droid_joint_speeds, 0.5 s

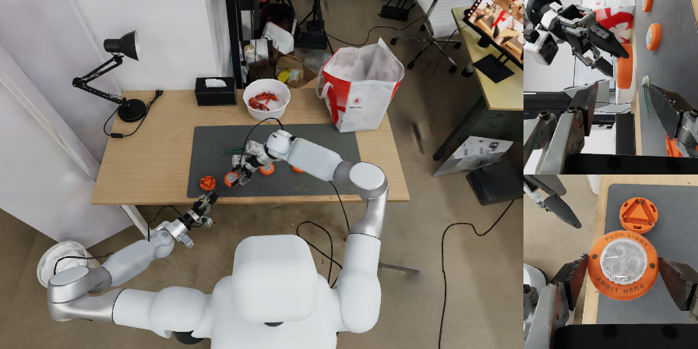R joints 37 72 -83 68 71 -19 -46, 557 132 107, -3 65 -76, 100 4 -1, 67. L joints -4 -12 81 -105 28 -6 -41, 496 190 110, 73 -69 0, 0 1 -100, 52. Camera -110 22 1262, 51 -1 -86, -4 -100 -1

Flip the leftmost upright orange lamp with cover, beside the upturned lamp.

[0.01, 0.00, 0.00, 0.01, -0.01, 0.01, -0.01, 0.45, -0.01, -0.05, -0.01, 0.02, -0.03, 0.02, 0.01, 0.49]
